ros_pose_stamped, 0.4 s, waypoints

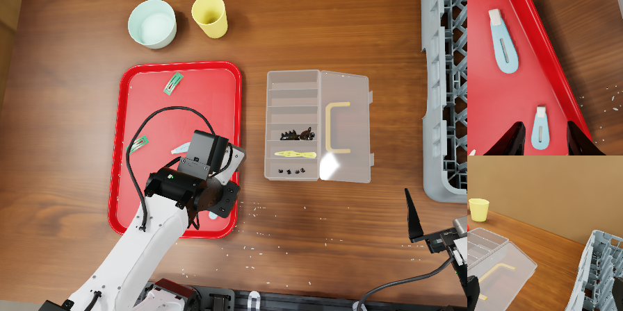R 237 -194 206, 94 34 -2, 34 -92 22, 94. L 230 185 67, 12 -4 -99, -39 -92 -1, 31. Camera 149 3 869, 19 19 -96, 5 -98 -18
right_pose: {position: {x: 0.2366, y: -0.1941, z: 0.2058}, orientation: {x: -0.684, y: -0.200, z: -0.699, w: 0.046}}
right_gripper: {position: 0.0940}
left_pose: {position: {x: 0.2302, y: 0.1848, z: 0.0675}, orientation: {x: 0.978, y: -0.200, z: 0.060, w: 0.006}}
left_gripper: {position: 0.0312}

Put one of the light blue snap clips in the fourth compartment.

right_pose: {position: {x: 0.2366, y: -0.1943, z: 0.2059}, orientation: {x: -0.685, y: -0.200, z: -0.699, w: 0.046}}
left_pose: {position: {x: 0.2146, y: 0.2021, z: 0.0501}, orientation: {x: 0.973, y: -0.221, z: 0.063, w: -0.001}}
left_gripper: {position: 0.0309}
